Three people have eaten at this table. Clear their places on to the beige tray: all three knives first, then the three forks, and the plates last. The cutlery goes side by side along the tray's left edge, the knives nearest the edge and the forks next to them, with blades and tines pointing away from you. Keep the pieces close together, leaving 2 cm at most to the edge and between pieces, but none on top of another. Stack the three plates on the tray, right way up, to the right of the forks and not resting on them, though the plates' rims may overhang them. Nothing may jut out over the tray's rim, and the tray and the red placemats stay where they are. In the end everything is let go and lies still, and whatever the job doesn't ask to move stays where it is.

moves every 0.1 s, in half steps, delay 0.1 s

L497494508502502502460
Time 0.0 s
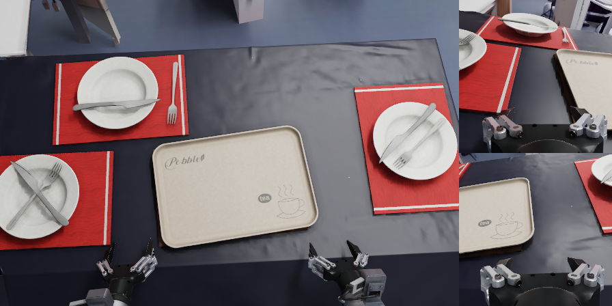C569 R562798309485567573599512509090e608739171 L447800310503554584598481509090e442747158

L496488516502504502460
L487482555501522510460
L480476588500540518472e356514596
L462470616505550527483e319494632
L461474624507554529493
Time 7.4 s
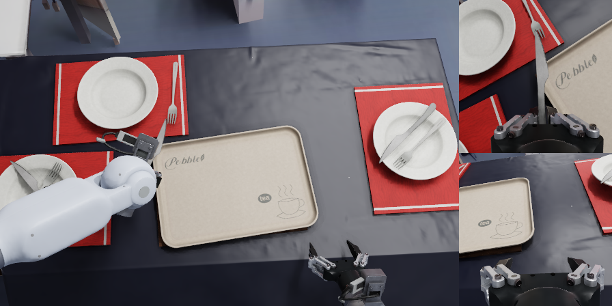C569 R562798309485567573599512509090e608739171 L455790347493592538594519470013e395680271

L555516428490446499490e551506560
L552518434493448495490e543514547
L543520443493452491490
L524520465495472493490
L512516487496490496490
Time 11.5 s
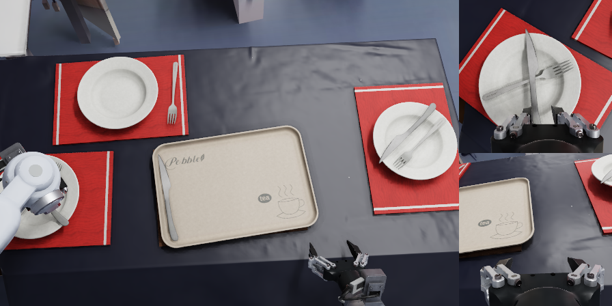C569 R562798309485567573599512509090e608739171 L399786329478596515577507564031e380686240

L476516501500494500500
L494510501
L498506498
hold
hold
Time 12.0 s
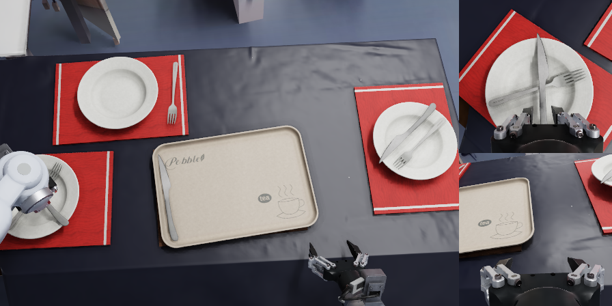C569 R562798309485567573599512509090e608739171 L394788330478596515574507567031e380687240

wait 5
L497516506
L495530509
L493534507
L491532505
L494522503
L496514500
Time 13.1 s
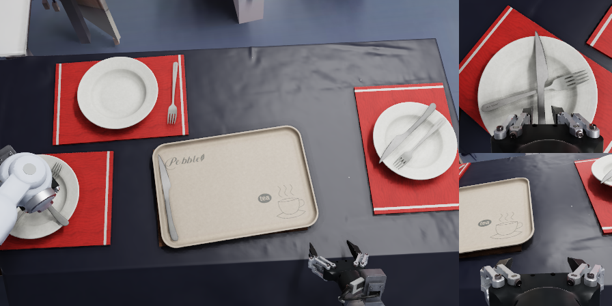C569 R562798309485567573599512509090e608739171 L393795332478596515574507567031e381688242

L498506502498498500469
L498502500498498500469
L498500500500500500480e498508496
L498500498500500500487
L500500498500500500487
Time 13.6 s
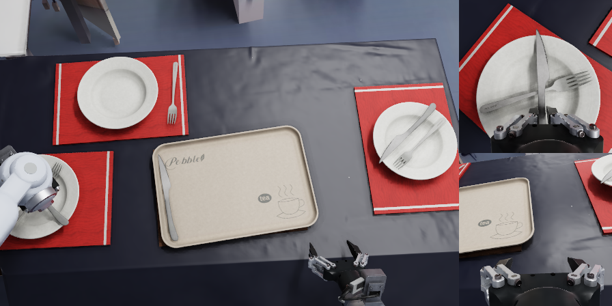C569 R562798309485567573599512509090e608739171 L393796332478596514574507567013e381689243

L500498498500500500487
hold
hold
hold
hold
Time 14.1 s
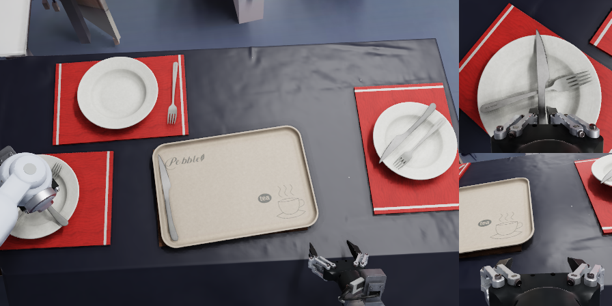C569 R562798309485567573599512509090e608739171 L393796332478596514573507567013e381689243

hold
hold
R504492504502498500460 L500490500
R509486511502498498460 L500482500
R526474533507478489460e589474551 L526458505502506498490
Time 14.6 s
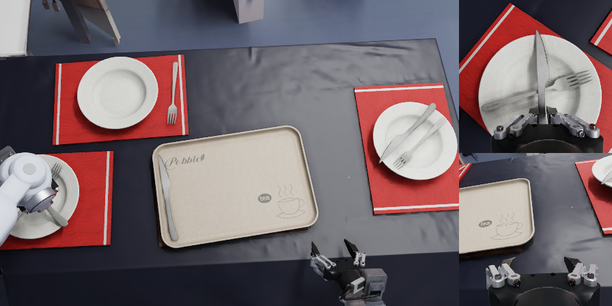C569 R562797309485567573599512509070e611738174 L392795331478596514573507567013e381689243

R536462553512458481472e645446586 L550438504502512498490
R555466567513446471484 L592452507504522498490
R556474569512442469493 L622476506504528498490
R566480574508442469500e621394633 L639496502502528498490
R568484576504442468500e602386641 L638502504502526498490e516522550
